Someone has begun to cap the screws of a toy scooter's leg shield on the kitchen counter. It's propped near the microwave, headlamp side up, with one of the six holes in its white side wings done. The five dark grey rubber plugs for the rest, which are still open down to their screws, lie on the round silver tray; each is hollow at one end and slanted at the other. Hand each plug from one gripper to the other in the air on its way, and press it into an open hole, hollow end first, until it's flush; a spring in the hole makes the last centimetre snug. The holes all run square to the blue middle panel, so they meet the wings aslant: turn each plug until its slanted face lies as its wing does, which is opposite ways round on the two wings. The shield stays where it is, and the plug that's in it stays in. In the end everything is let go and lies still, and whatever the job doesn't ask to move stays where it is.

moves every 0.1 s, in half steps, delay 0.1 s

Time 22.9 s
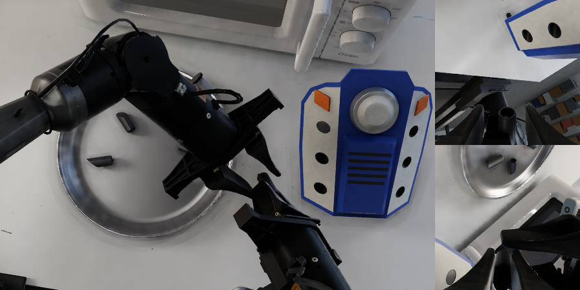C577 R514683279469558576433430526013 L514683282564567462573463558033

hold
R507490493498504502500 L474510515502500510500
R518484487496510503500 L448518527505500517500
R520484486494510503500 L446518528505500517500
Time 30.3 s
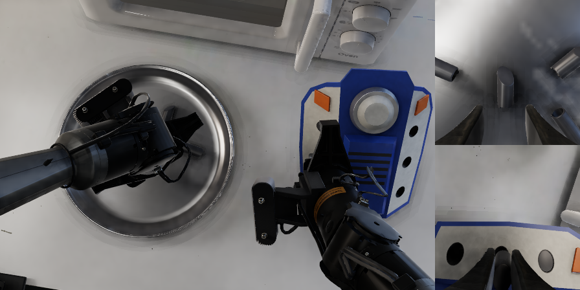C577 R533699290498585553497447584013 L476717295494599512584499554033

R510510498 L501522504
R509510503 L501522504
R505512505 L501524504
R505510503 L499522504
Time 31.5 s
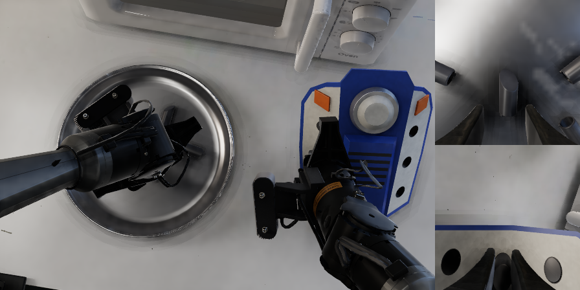C577 R533703292498585553497447585013 L476721295494599512583498556033

L500508502
L500504502
hold
hold
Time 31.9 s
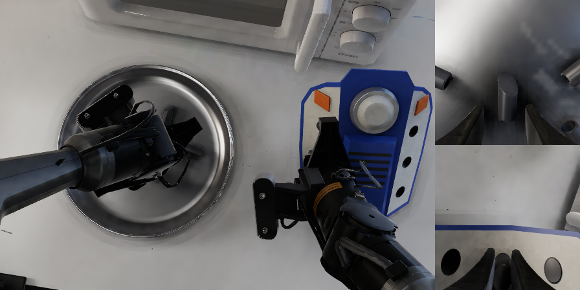C577 R533703292498585553496447584013 L476722295493599513584499555033

hold
R502500500500502500514 L502500502498500500475
R502500500500502500511 L505502503498500500475
R505494495500502498506 L505502503500500500487
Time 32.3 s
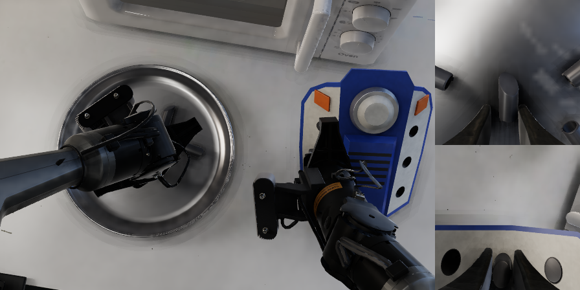C577 R533703292498584554497446584023 L476722295493599513584499555013

R506488491 L505502503
R508486488
R508482488
R508482488 L502500502500500500505
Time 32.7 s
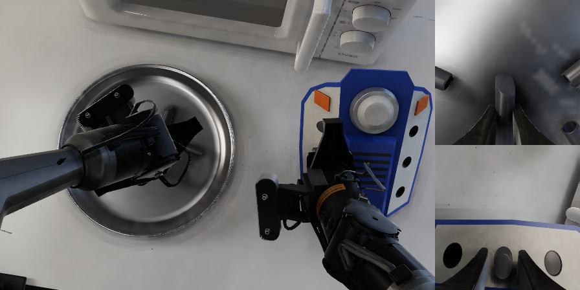C577 R534701291499585553497447585023 L476722295493599513584499555013

R508482488
R508484488
R507490493
R503494495
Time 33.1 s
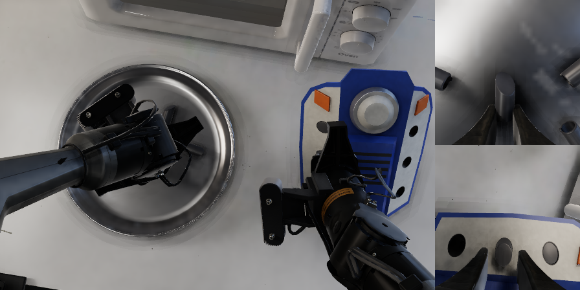C577 R535699289499585553496447585023 L476722295493599513584499555013

R502496498
R502496498
R502496498
R502496498
hold
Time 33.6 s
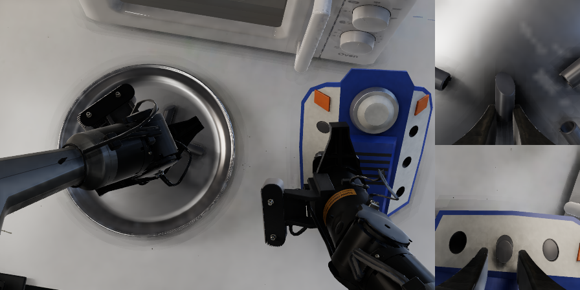C577 R536699289499585553497447585023 L476722296493599513584499555013

hold
hold
hold
R496504503500498502476 L500496500
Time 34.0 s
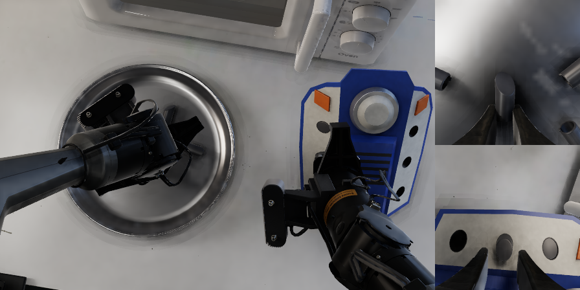C577 R536699289499585553496447585023 L476722296493599513584499555013

R495510507500498502476 L502492500
R494512509500498502490 L502488500
R494516511 L502482500
R495520509 L500478500
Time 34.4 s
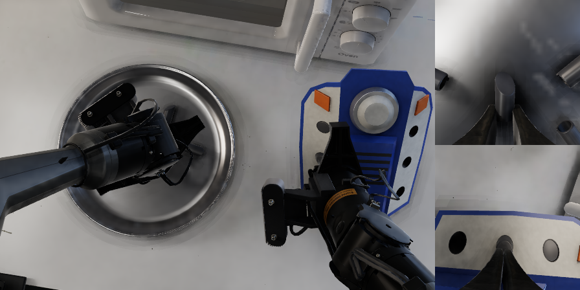C577 R535700290499585553496447585000 L477722296493599513584498555013

R497518509 L498478498
R497518509 L498474498
R499520508 L500470498
R503520508 L500470498
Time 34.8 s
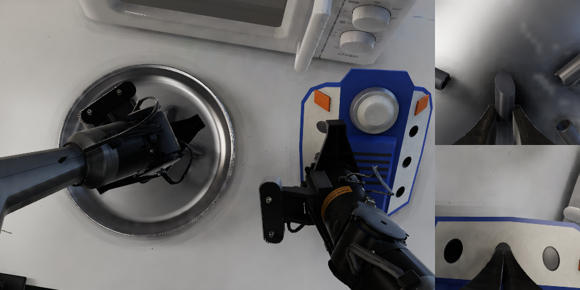C577 R535701291497584554496446584000 L477721296492599513584499555013

R505520507 L500470498
R503522508 L499468496
R505520505 L499470496
R505518505 L499470496
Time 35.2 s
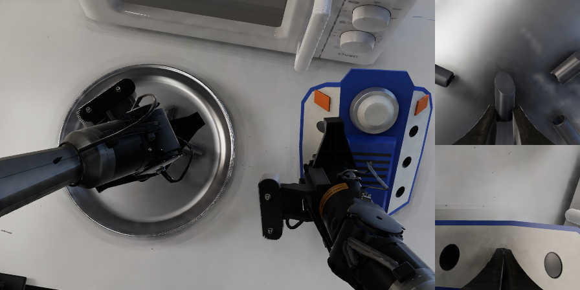C577 R534703292497584554496446584000 L476718296492599513584499555013

R505518503 L500468498
R505518503 L502470498
R511516502 L501476496
R516514501497504496500 L499482496
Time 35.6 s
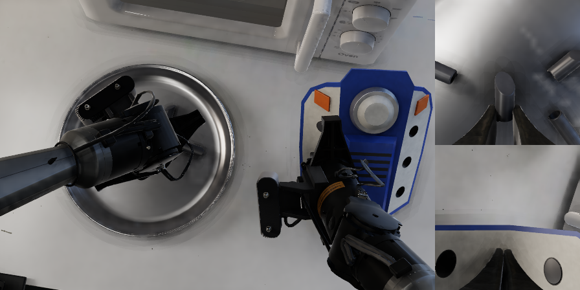C577 R534703293496583555496445583000 L477716296492599513584499554013

R516514501497504496500 L499484496
R516514501497504494500 L499484496
R514514500495504495500 L499484496
R514514500495504495500 L499486496
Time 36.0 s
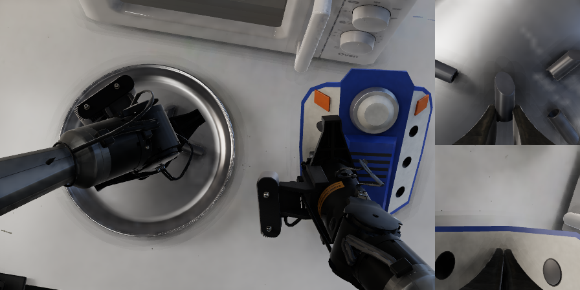C577 R534704293495583555496444583000 L477715296493599513584499555013

R514514500495504495500 L500492498
R516514501495504495500 L500496498
R500500500500500500500 L500500500
hold
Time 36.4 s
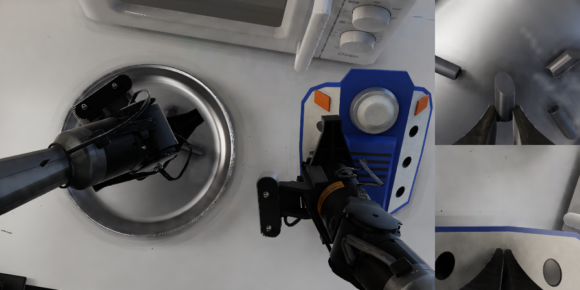C577 R533704293495583555496445583000 L476714296493599513584499555013

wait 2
R505486493500502498530 L497480496497514496500
R505470485502502498530 L497458494493526493500
R505462483500502498520 L492452491490538490500
R497458484 L490456492490542490500
R486458490499500504500 L490462492492546487500
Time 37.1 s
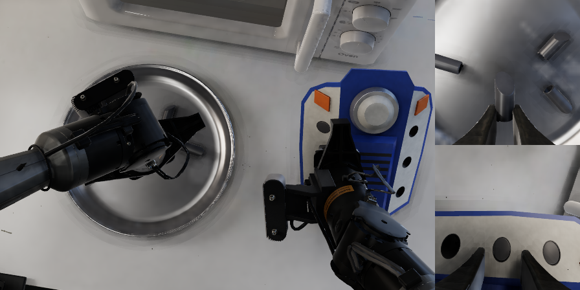C577 R536701291499584554497446584028 L477707294500599511591496541013

R479458496497500507500 L490468490494546487500
R473460499493498507500 L490470490496546487500
R469462499491496508500 L490472490498546486500
R463462498490494510500 L490470490500546486500
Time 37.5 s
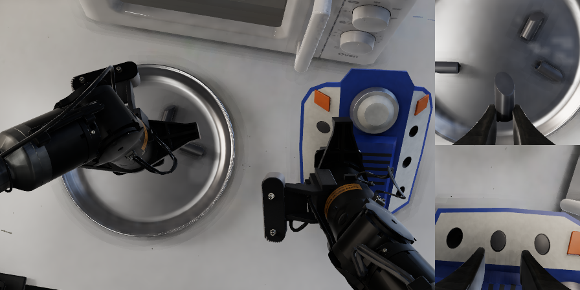C577 R534695289499587550499450587028 L476700292512599506598487513013

R461464499490494512500 L492470489500544486500
R455462498490492514500 L492470489501544484500
R451462499488490514500 L492470491503544483500
R447462497487488517500 L494470491507544483500
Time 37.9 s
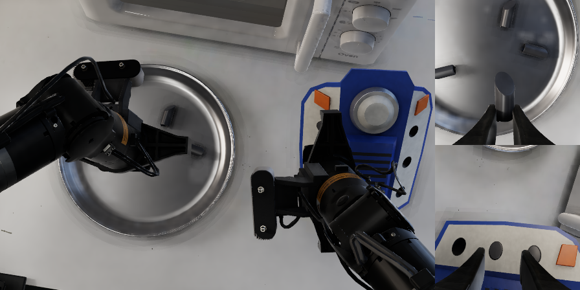C577 R529690289493590543499457590028 L476694291523597503597478487013

R443462498487486519500 L496470491509544482500
R440462496487484519500 L496470491511544482500
R438462497489484520500 L496470491513542481500
R438460497489482520500 L497470492515542483500
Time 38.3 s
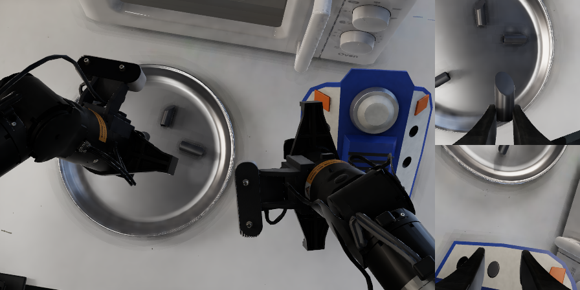C577 R521685288481592535496464593028 L475688289533594502587470462013

R440458496492482522500 L497470492515540483500
R440456496494480521500 L497470494517540483500
R442456494496480521500 L497470492519540482500
R442454494496480523500 L499468492521540482500
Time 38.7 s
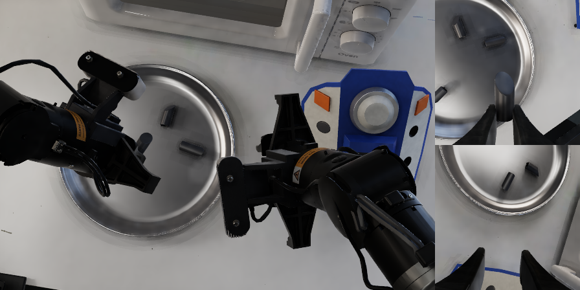C577 R512679287469591527490468594028 L475682287543590502572467439013

R444454496496480523500 L499468492521538482500
R444452496498480523500 L499468494523536482500
R444450496500480522500 L499468494525536481500
R446448493502480522500 L499468494527536483500
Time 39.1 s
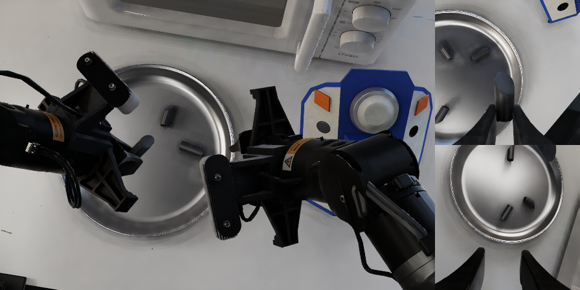C577 R505673285456587521484470594028 L475677286553585503553470421013

R448448495502480522500 L499468494527534483500
R450446495502480524500 L497468494530534485500
R452446494502480524500 L497468494530532485500
R454444492504480524500 L499468492532532484500
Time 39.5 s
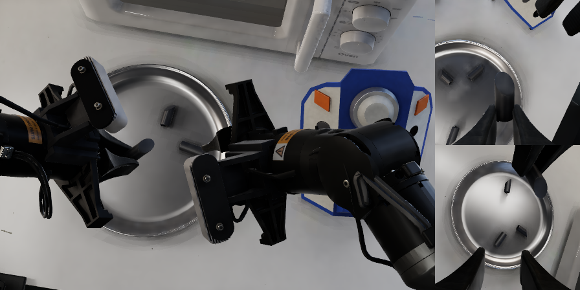C577 R498666284444582515478467592028 L474671285561579505533481408012

R454442492506480523500 L499468494532530484500
R456442492506480523500 L499468494534530486500
R458442493506480523500 L499470494534528486500
R460442493506480523500 L497470494536528486500
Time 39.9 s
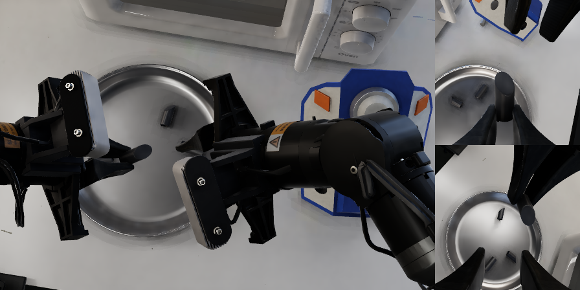C577 R492658283434574510472463588028 L474665284569572508514498401012

R460440491508480523500 L497470494536526487500
R464462494505488517500 L497480496523516492500
R469484499504494509500 L500492498511506496500
R474500501503498506500
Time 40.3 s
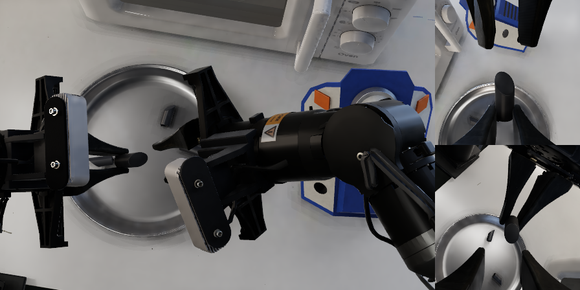C577 R487653282427568507469458585028 L474661283574567511502514401012

R476502502 L499504504
R476502504 L499504506
R476506504 L499502506
R476508504 L501502504
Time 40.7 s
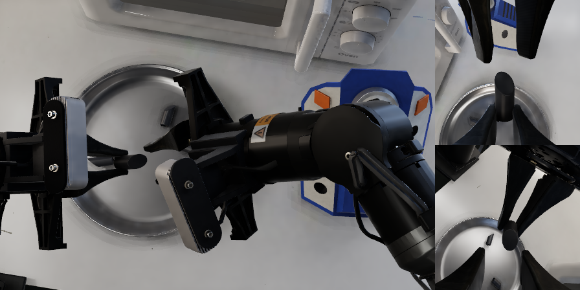C577 R485654282427568507468458585028 L474661282574567511502514401012

R482504503 L499500504
R486498502 L499500504
R488496502 L501500504
R490496502
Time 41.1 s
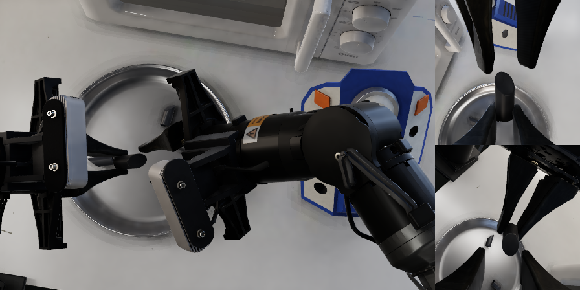C577 R484655282427568507468458585028 L474661283574566511503513401012

R490496502
R490496502
R492496501
R494498501
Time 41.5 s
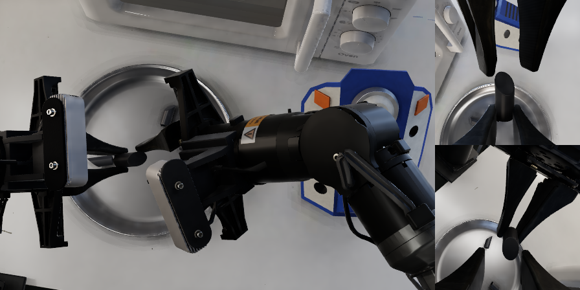C577 R483655282426567507469457585028 L474661283574566512504514401012

hold
hold
hold
hold
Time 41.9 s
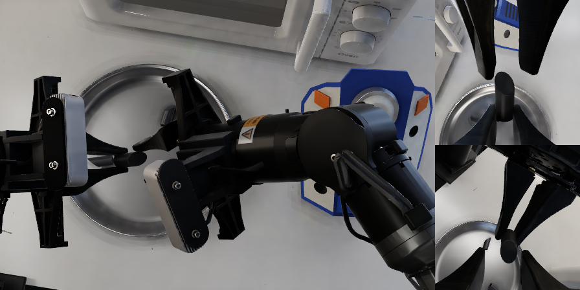C577 R483655282426567507469457585028 L474661283574566512504513401012

R494496501503492504500
R486492502505486505500
R482496503505488505500
R484500501503492504500
R486504498
